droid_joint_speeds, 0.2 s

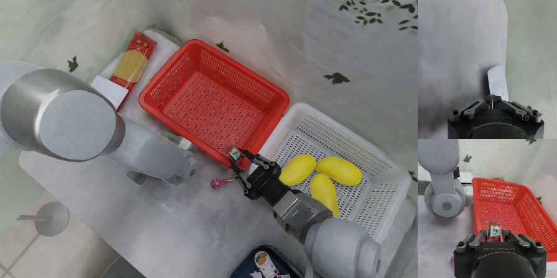R joints -42 73 2 94 -16 -24 -64, 518 59 160, 29 77 -57, 95 -16 26, 28. L joints -18 -82 134 -75 3 -11 79, 411 428 24, -5 89 -45, -3 44 90, 4. Camera 352 22 764, 26 17 -95, 57 -82 1

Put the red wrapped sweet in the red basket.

[0.80, 0.32, -0.81, -0.60, -0.75, -0.42, 0.18, 1.00, 0.00, -0.01, 0.01, 0.00, -0.01, 0.00, -0.01, 1.00]
